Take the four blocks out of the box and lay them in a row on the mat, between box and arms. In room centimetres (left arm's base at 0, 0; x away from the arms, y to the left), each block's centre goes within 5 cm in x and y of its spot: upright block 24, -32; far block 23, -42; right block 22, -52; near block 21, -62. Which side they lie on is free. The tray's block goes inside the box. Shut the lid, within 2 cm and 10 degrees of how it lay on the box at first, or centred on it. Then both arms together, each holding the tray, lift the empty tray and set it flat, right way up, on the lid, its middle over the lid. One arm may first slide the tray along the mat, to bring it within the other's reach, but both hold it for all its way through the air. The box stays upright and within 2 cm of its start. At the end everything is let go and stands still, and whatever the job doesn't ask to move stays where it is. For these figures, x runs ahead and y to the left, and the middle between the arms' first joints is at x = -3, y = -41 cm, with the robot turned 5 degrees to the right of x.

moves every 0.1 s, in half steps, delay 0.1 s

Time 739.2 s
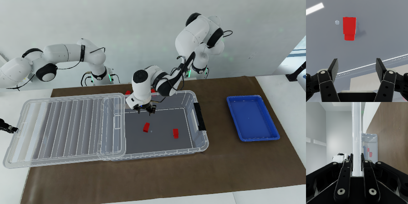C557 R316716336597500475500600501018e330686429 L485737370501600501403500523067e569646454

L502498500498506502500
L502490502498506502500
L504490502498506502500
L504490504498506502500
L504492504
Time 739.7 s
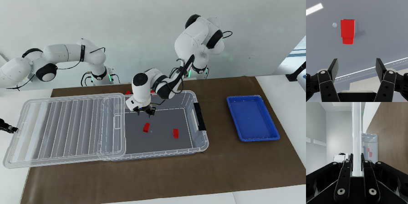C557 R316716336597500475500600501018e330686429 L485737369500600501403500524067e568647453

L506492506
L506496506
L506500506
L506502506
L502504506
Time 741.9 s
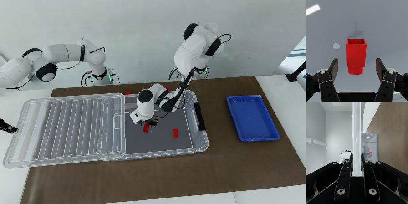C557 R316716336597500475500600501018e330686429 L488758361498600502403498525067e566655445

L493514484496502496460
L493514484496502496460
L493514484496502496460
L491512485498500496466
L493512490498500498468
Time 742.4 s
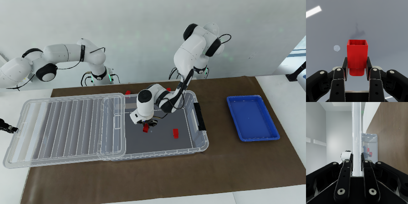C557 R316716336597500475500600501018e330686429 L488758360499600500404499526032e566656444

L494512494500498498468
L498514498502498498468
L502512502
L502512502
L504512504
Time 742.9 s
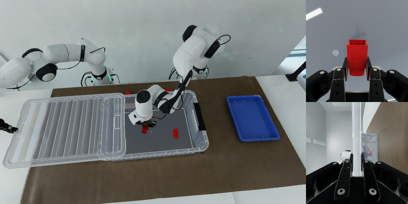C557 R316716336597500475500600501018e330686429 L487758358500600499404500526032e565657443

L504512504
L504486506
L504460506
L503412508
L503370510
L504338528502496500490
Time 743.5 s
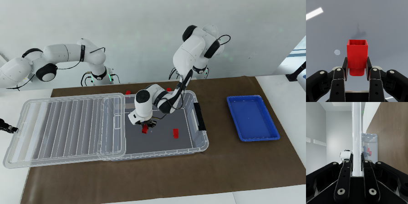C557 R316716336597500475500600501018e330686429 L487752357500600500403501526032e565656445

L505324550502494500490
L507326577502490502490
L506334597504488502490
L509344609506486502490
L513354613506486502490
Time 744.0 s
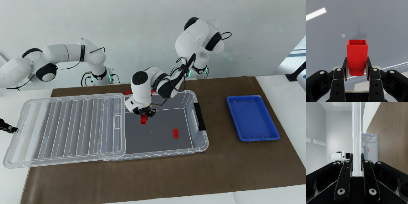C557 R316716336597500475500600501018e330686429 L486723364501600498402502521032e567648452

L516382601506488502490
L517406589506490502490
L516444569506494502490
L513472553506496502490
L509490543506498502490
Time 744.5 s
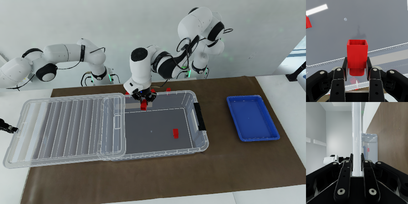C557 R316716336597500475500600501018e330686429 L487706373502600497401502516032e570642460

L510496539506498502490
L508494537506498504490
L508490537506498504490
L510490531
L513492521
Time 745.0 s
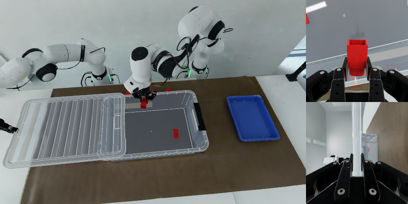C557 R316716336597500475500600501018e330686429 L487706376500600500401500515032e570641462

L511496513
L506500504
L498504500
L492506496
L492504496
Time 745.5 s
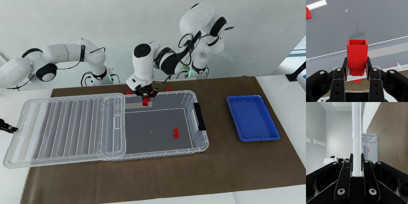C557 R316716336597500475500600501018e330686429 L489705378501600500401501515032e572639464

L492502496
L494500494
L494500494
L496500494
L494500496
L494500496
L494500496
L496500496
L496502496
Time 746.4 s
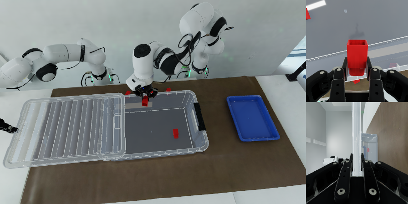C557 R316716336597500475500600501018e330686429 L488705378500600500401500515032e572639464

hold
hold
hold
hold
L504498502
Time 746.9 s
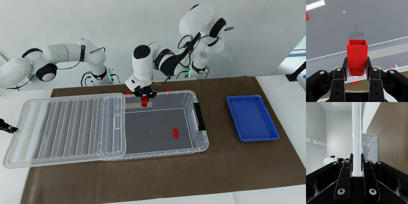C557 R316716336597500475500600501018e330686429 L487706378499600500401499515032e572639464

L504498502
L496498526500498498490
L491498550500494498490
L480498593500488498490
L476500627500482498490
L478498653498480498490
L484496661496478498490
L488498662494476498490
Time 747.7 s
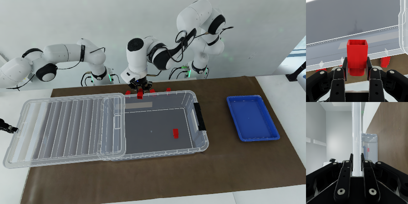C557 R316716336597500475500600501018e330686429 L479706397500600503400499509032e572636471

L492502658492474500490
L495534640494474500490
L498564622494476500490
L509606581494480500490
L515636547496484500490
